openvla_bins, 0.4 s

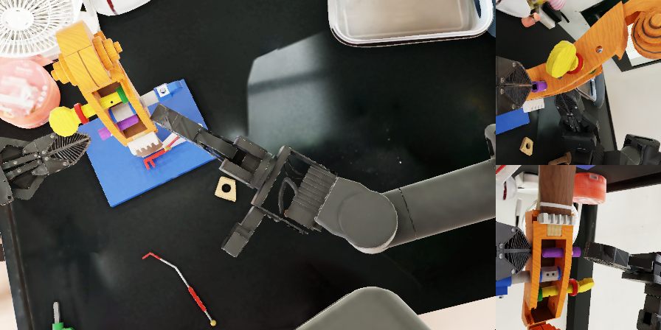R -122 -70 784, -87 -49 -5, 8 -4 -100, 1. L -232 -32 776, 84 -40 37, 41 91 7, 2. Camera 928, 0 -18 -98

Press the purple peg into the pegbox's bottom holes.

128 128 128 128 128 128 4 134 127 133 127 153 127 3
